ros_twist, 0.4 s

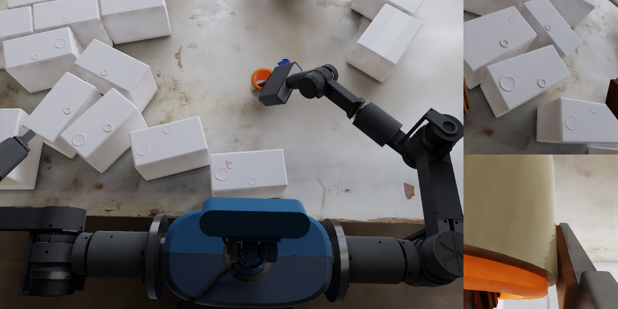R 561 -54 71, 28 58 -77, -90 44 1, 19. L 220 488 413, 77 -4 -63, 29 -86 41, 68. Camera -36 35 1100, 33 0 -94, 2 -100 1

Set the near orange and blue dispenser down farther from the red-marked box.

right_twist: {linear: {x: 0.067, y: 0.084, z: 0.018}, angular: {x: 0.07, y: -0.03, z: -0.30}}
right_gripper: {position: 0.000}
left_twist: {linear: {x: 0.000, y: 0.000, z: 0.000}, angular: {x: 0.00, y: 0.00, z: 0.00}}
left_gripper: {position: 0.068}
